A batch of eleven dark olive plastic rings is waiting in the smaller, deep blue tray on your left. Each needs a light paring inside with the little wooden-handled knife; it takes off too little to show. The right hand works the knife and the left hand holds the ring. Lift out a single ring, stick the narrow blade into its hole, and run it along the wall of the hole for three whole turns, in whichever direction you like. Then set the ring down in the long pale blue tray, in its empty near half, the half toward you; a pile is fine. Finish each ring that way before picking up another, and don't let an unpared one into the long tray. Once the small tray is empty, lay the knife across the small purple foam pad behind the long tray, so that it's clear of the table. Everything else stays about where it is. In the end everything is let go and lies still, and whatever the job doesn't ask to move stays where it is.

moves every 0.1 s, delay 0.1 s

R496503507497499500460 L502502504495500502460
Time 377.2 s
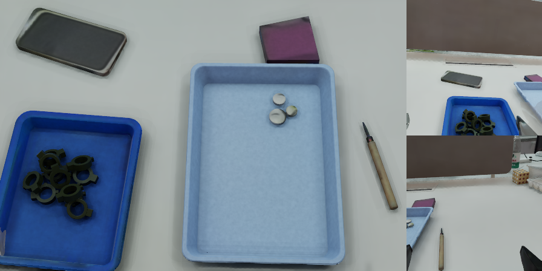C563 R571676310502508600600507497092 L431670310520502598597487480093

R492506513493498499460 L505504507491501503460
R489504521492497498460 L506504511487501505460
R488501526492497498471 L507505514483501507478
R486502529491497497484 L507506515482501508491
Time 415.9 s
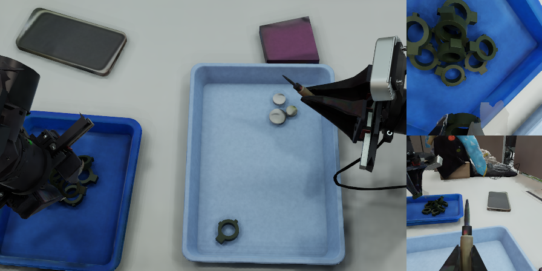C563 R523686356403502523523504597010 L453699336525595516574470561026

R465507494499495500491 L506483503495506487490
R465507494499494500491 L506483503496506488490
R464508494499494500491 L507483503496506487490
R464508494499495500491 L507482504496507487490
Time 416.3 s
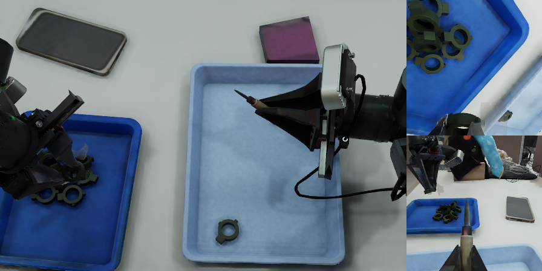C563 R509687352401502514514504599010 L455693338541591510572461558026

R465507494499495500491 L507482504496506487490
R465507495499495500491 L507482504496506487490
R464507495499494499491 L508482504496506486490
R464508494499494499491 L508482504496506486490
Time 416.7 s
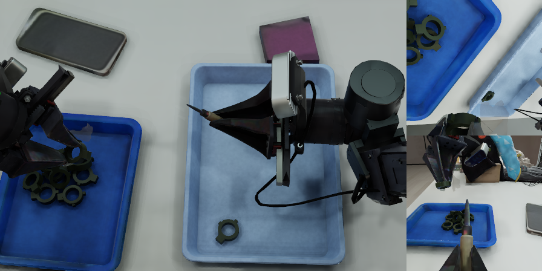C563 R495688349400501505505504600010 L458686341555583503569452555026

R465507494499495500491 L508482504496506486490
R469506495499496500491 L507483503496506487490
R474505496499496500491 L506485502496505489490
R479504497499497499491 L506487501497504491490
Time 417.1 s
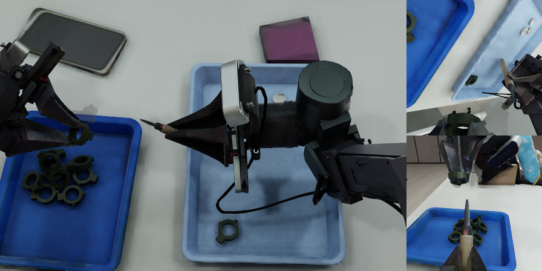C563 R482689346400501496496503600010 L460681344567574496564444553026

R487505499 L505489499498503493490
R489502500499500500491 L504490499498502493490
R491500501 L503491500498502494490
R491499500 L503492500499502494490
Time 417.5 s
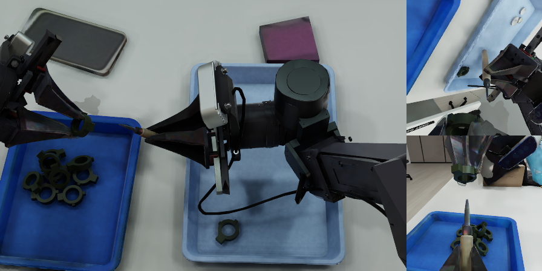C563 R476689345400502494494503600010 L461678345572569493562441552026

R492499500499500500491 L503493499499501495490
R492499501 L503493500499501495490
R493499501 L503493500499501495490
R493500501 L503493500499501495490
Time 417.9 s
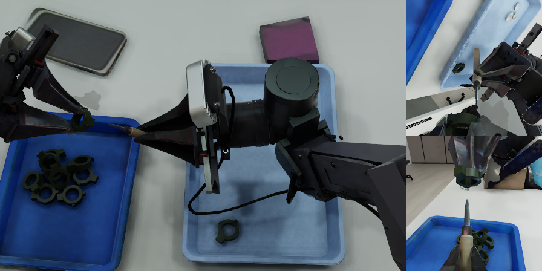C563 R473687344400501493493503600010 L461676346575566491560439552026

R494500501 L503493499499501496490
R497501501 L503494499499501497490
R499501501 L502495499
R499501502 L502496498
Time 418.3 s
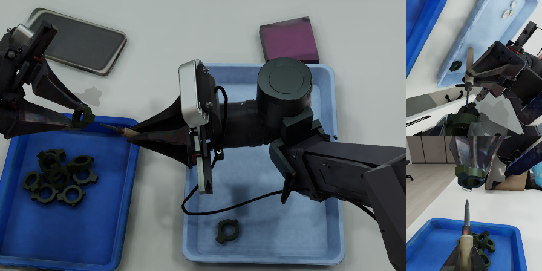C563 R472687344400502493493503600010 L461675346576565490559438552026

R499501502 L502497498
R500501502 L502496498
R500502501 L501497498
L501498499
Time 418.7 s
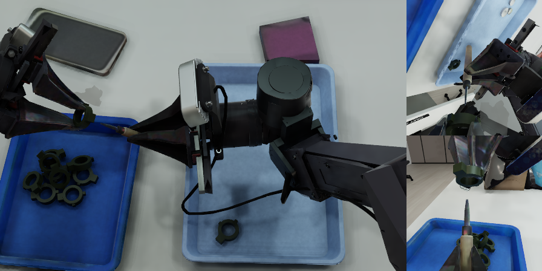C563 R472687344400502493493504600010 L462675346577563490559438552026

hold
hold
hold
R496497500
R493494500
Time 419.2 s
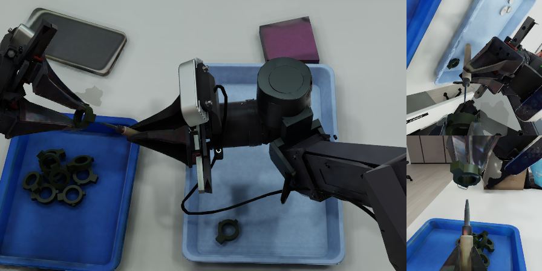C563 R471687344400502494494504600010 L462675346577563490558437552026

R490490499
R489488498
R488488499
R488489499
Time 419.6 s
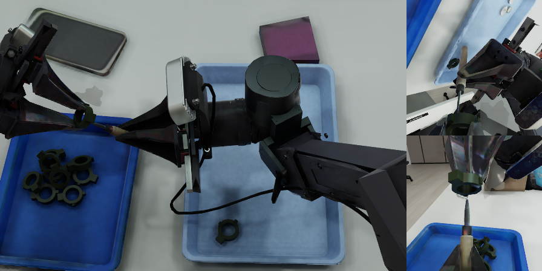C563 R468685344400502493493505600010 L462675346577563490558437552026

R491495500
R492500500
R496501496
R500501493
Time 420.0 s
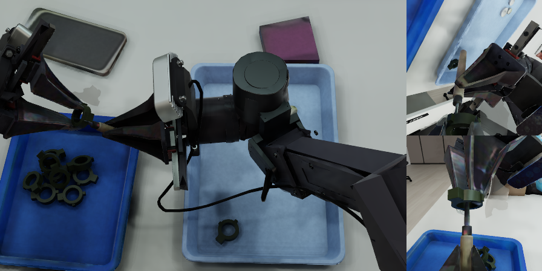C563 R465683344400502494494504600010 L461675346577563490558438552026

R503498491
R505495491
R506492494
R507490497
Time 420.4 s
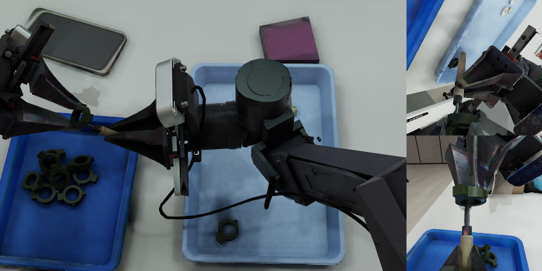C563 R466683342400502496496505600010 L461674346577563490558438553026

R507490501
R506491503
R503493506
R501494508
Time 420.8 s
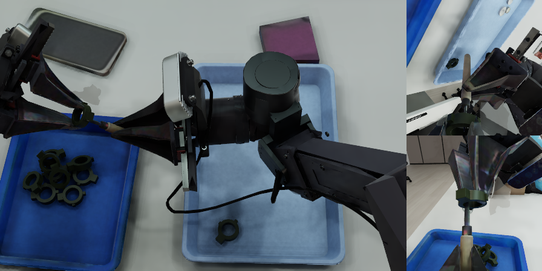C563 R468681343400502494494505600010 L462674346578562490557437552026

R499498507
R497503507 L498502499
R495505505 L499502499
R494507503
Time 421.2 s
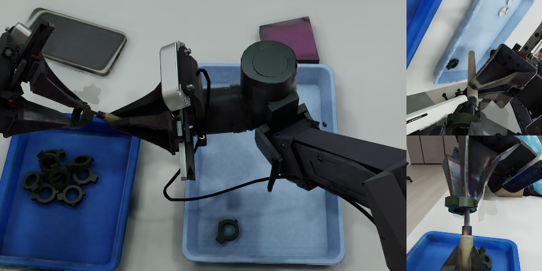C563 R467681346400502493493504600010 L461674346577563490558437552026

R494507500
R494507498
R495504495
R496504493
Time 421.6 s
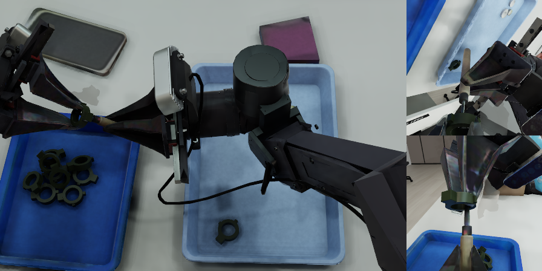C563 R465683345400502493493504600010 L461675346577564490558438552026

R499501491
R502499489 L501498501
R504496490 L502497501
R505493491 L501498501
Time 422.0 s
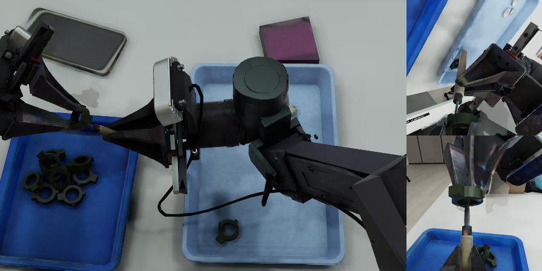C563 R465684343400502495495505600010 L461675346576564489558438553026

R506491494
R507489497501497500491
R506489501
R506490504
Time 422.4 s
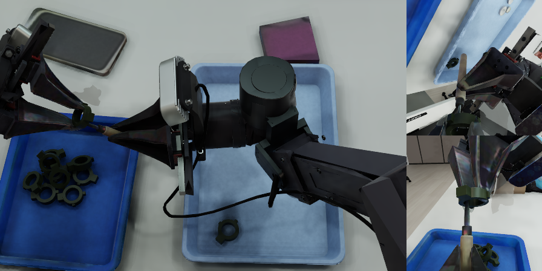C563 R467682342400502494495506600010 L462674346578562490557437553026

R503492506
R501494508
R498498507
R497503507 L499502500
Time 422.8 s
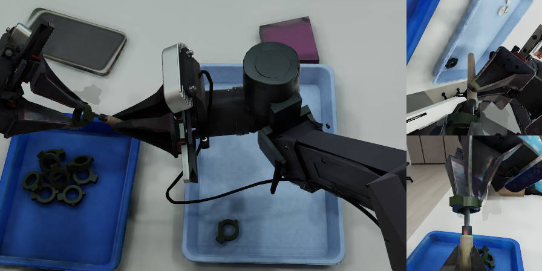C563 R467680344400502493493505600010 L462674346578562490557437552026

R496505505 L499502499
R494507503
R493507501
R493507498
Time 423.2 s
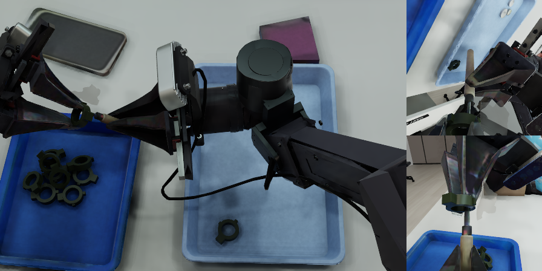C563 R466682346400502492492505600010 L461675346577564490558437552026

R496504495
R497504493
R500501491 L501498500
R501499489 L502498501
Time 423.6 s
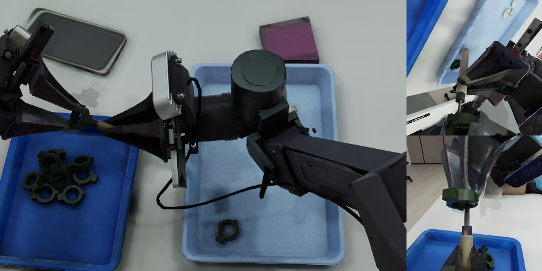C563 R464684344400502494494505600010 L461675346576564490559438552026

R503496490 L502497501
R505493492 L501498502
R506491494
R507489496
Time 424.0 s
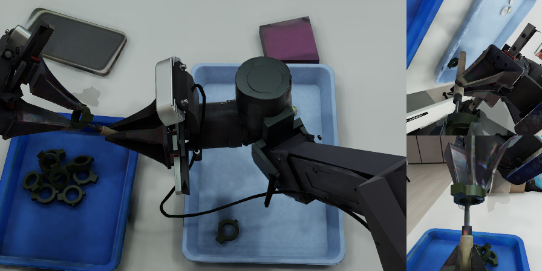C563 R466683342400503495495506600010 L461674346577563490558437553026

R506490500 L499502500
R506491503 L499502500
R503493506 L499502500
R501494508 L499502499
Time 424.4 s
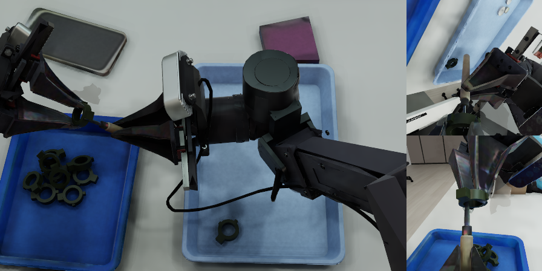C563 R468681343400502494494506600010 L462674346578562490557437552026

R498498507 L499502499
R497503507 L498502500
R495506505 L499502499
R494507503
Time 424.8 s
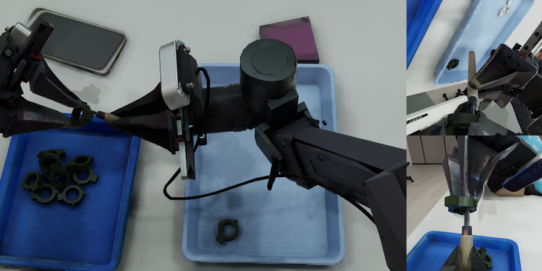C563 R467681345400502492493505600010 L461674346577563490558437552026

R494507501
R494506498
R495504495
R496504493
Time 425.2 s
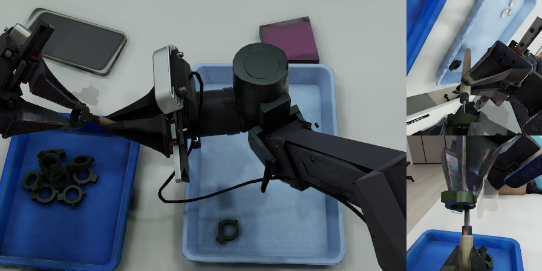C563 R465683345400502492492505600010 L461675346576564490559438552026

R500502491
R502500489 L501498501
R503496490 L501497501
R504492492 L501498501
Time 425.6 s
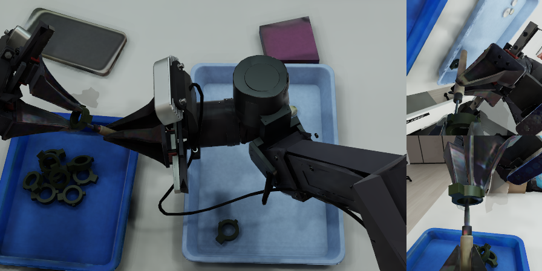C563 R465684343400502494495505600010 L461675346577564490558438553026

R506490494 L501499502
R507489496
R507490501
R506491503 L498502500
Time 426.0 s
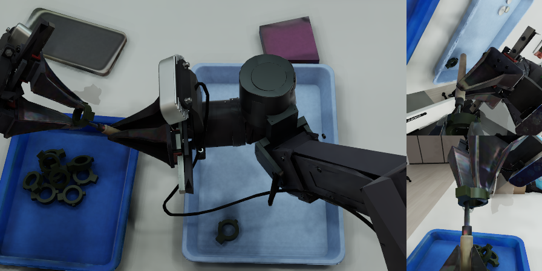C563 R467682342400503494494506600010 L462674346578562490557437552026

R503493505 L498502500
R501494506 L499502499
R500496505 L499502499
R501500502 L499502499
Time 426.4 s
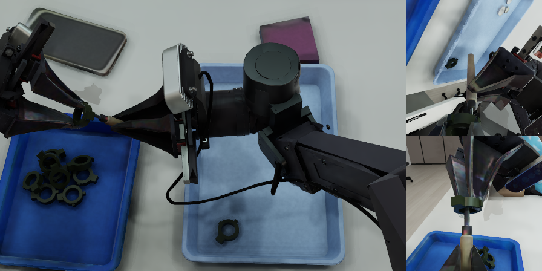C563 R468680344400502493493505600010 L462674346578562490557437552026

R501500501 L499502499
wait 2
R501499501
R501499501
hold
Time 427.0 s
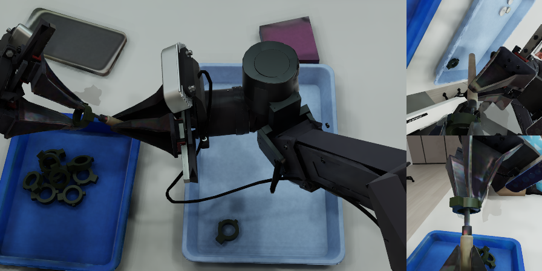C563 R468680344400502492493505600010 L462674346577563490558437552026

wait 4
R497504499
R495509497
R502513498
R509516499 L501497501
R522517502499502499491 L501497501
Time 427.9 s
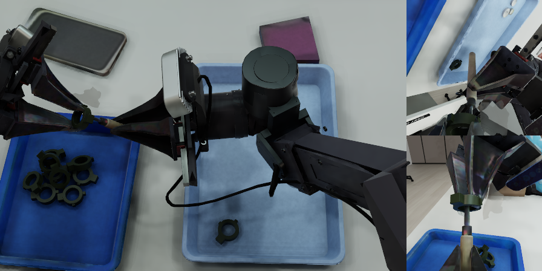C563 R468682344400502493493504600010 L461675346576564490559438552026

R532515504499503499491 L501497501
R524509503 L502498500
R524500502501502500491 L510502497499499501490
R528497501501503501491 L517507494499498504490
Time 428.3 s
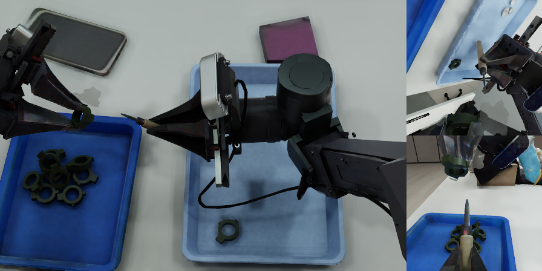C563 R478688347400503498498505600010 L462675346576564490559438553026

R535498503500505500491 L521508493500498507490
R536499506500506500491 L524511492500497510490
R534498505500505500491 L527514491499496512490
R532498503500505500491 L530516491499495513490
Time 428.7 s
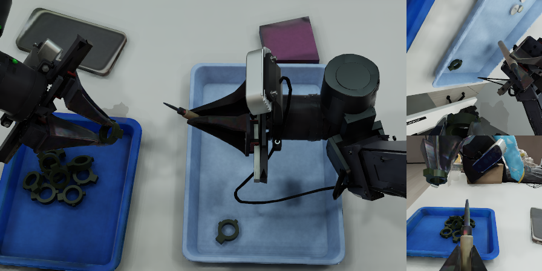C563 R491687350400502506506503600010 L471679342571570489563445555026

R522499500499503500491 L519511495500496509490
R522499501499503500491 L518511496500495509490
R527500501498504500491 L522513494499495512490
R534499504498505500491 L529515491499495513490
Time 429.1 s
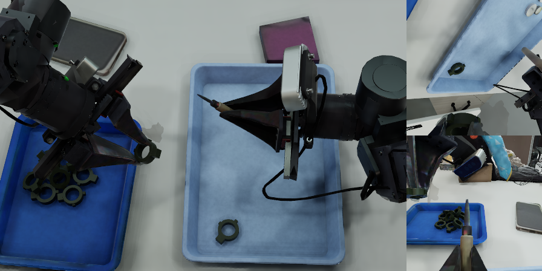C563 R501686352401502512512503599010 L480683338562578490567454558026

R523499503499503500491 L521511494500496509490
R521499501499503500491 L518512496500495509490
R525500500499503500491 L522515495500495512490
R534500504499505500491 L530518491499495513490
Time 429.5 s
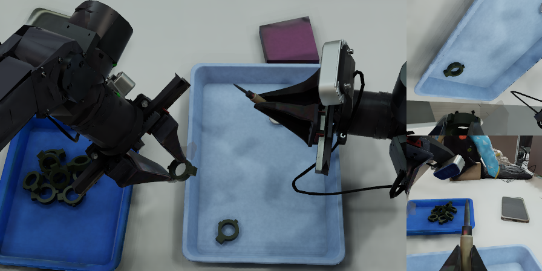C563 R512686355402502518518503598010 L490687334552585490570464561026

R524500503498504500491 L522513494500496509490
R522500501498503500491 L518513497500495509490
R525500501498503500491 L522515497500495511490
R533500504498505500491 L527519492499495513490
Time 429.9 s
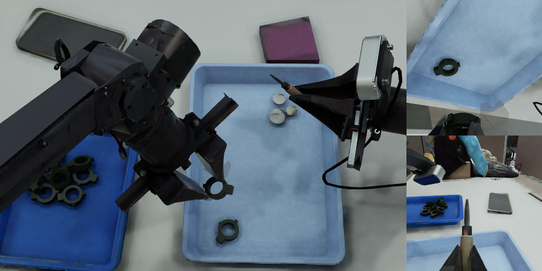C563 R522686357403502524524503597010 L500692330542590490572473564026

R523500502498504500491 L519514491499496510490
R516500500498502500491 L511520496499495510490
R513501499498501501491 L508526500500495511490
R514501500498502501491 L507530500500496512490
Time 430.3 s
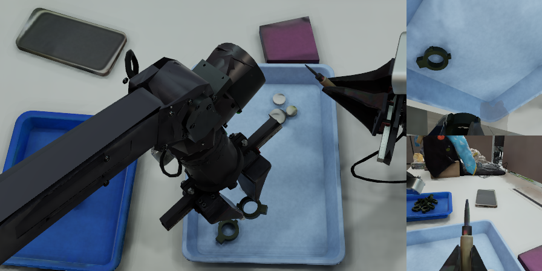C563 R532685360405502530530503595010 L508699327531594489573484567026

R512501500 L508524497500497510490
R507503499498501500491 L505513500501497506490
R501504498 L500512503501498504490
R499504497 L498513504501498503490
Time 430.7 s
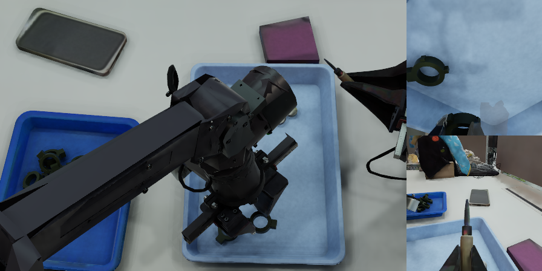C563 R537684361406502533533502594010 L511707325523596487572492569026

R499503497 L498514504501499503490
R499503498 L498512504502499502490
R498503498 L498511503502499502490
R499502498 L498511503502499502490
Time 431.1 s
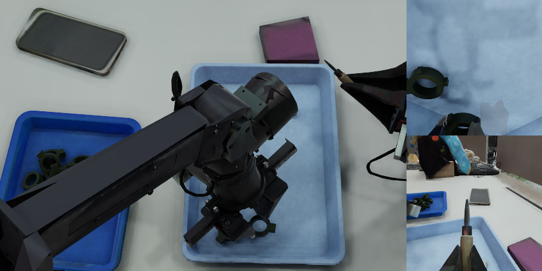C563 R537685360406502533533503594010 L511711325522597487572493569026

R499501498 L499510504502499502490
L499511503
L498508503
L498505503
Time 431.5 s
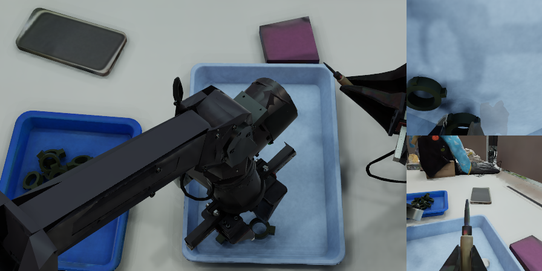C563 R537685360406502533533504594010 L511713325521597487572493569026

L499503503
L498503503
L498503503
L499503502
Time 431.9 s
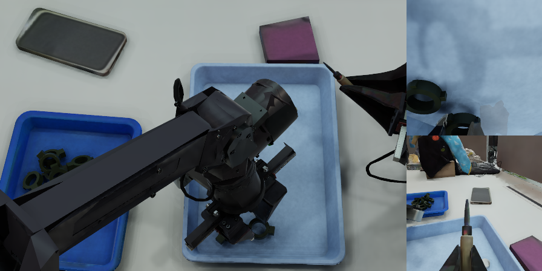C563 R536685360406502533533504594010 L511714326521597488572493569026

L499502501
hold
hold
hold
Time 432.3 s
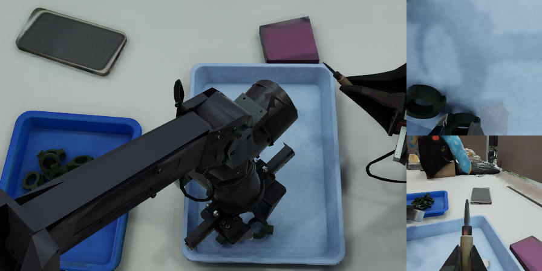C563 R536685360406502533533504594010 L511714326520597489572493570026

L500500500500500500514
L500500500500500500513
L500500500500500500510
hold
hold
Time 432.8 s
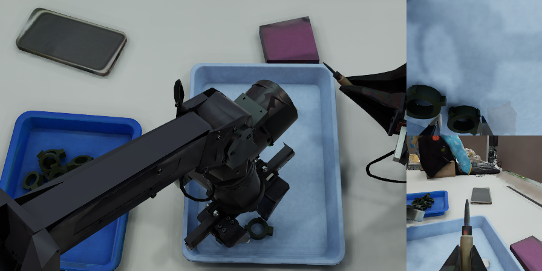C563 R536685360406502533533504594010 L511714326520597489571493570037

hold
L498486500
L497472501501500501500
L483470505504502504500
L470475507507504506500
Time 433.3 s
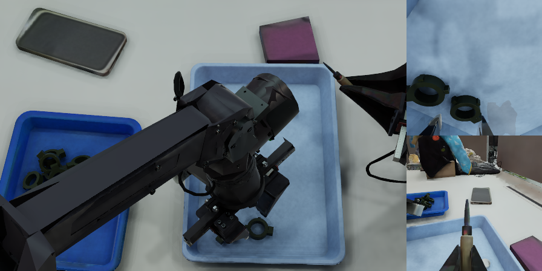C563 R536685360406502533533504594010 L510710326518598489572494569037

L463481509508505507500
L476489507505504505500
L475494508506504505500
L468497508507505506500
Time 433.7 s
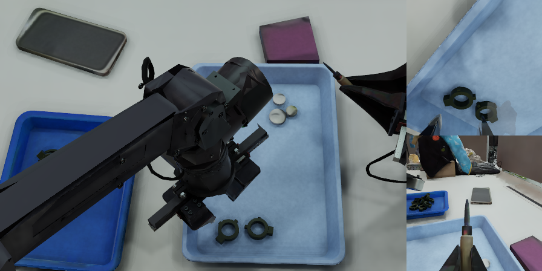C563 R536685360406502533533504594010 L499704329511599496575495566037

L463495511509505506500
L475494511507504504500
L474496512507504504500
L468497511508505505500
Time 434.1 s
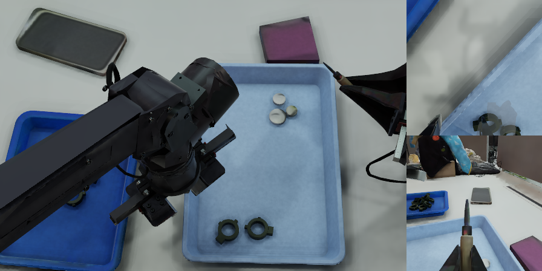C563 R536685360406502533533504594010 L487704331503600503578496562037

L463496512509505507500
L475495511508504505500
L474496511507504505500
L469497511508505505500
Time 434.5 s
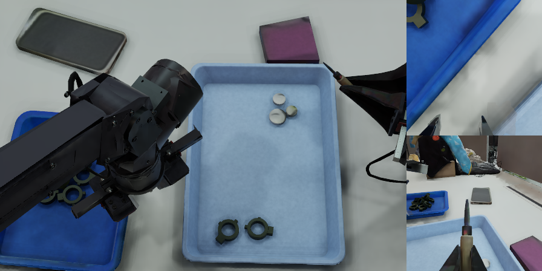C563 R536685360406502533533504594010 L475704334496599511582497558037

L463496513509506507500
L473495512508504505500
L474496512508504505500
L472497511508505505500
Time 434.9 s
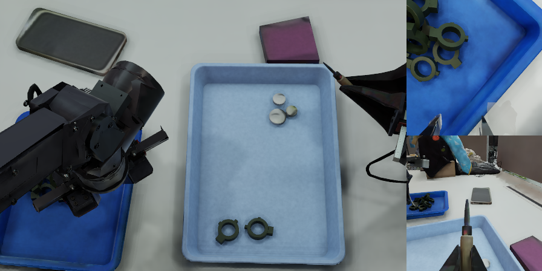C563 R536685360406502533533504594010 L464704337490598519585498553037

L472496511507505506500
L475495511507504505500
L484496508505503504500
L487496507505503503500
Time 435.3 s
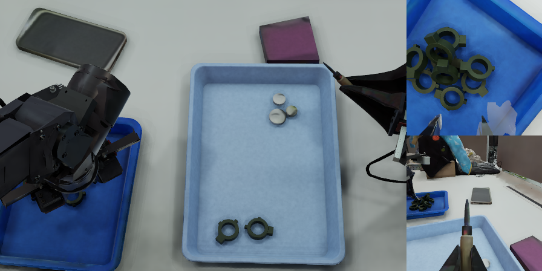C563 R536685360406502533533504594010 L454704340485595526587500549037

L487496506504502502500
L488496506504502502500
L489496507504501503500
L491497506504501502500
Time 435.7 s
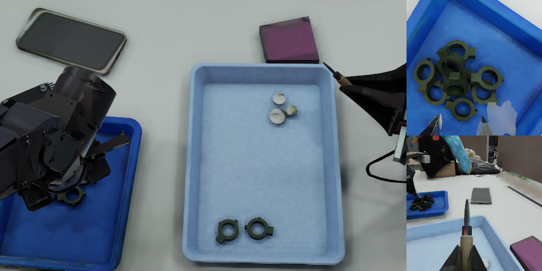C563 R536685360406502533533504594010 L450704341483594529588501547037

L491496505503501502500
L491496505503501502500
L491496505503501502500
L494496504503501501500
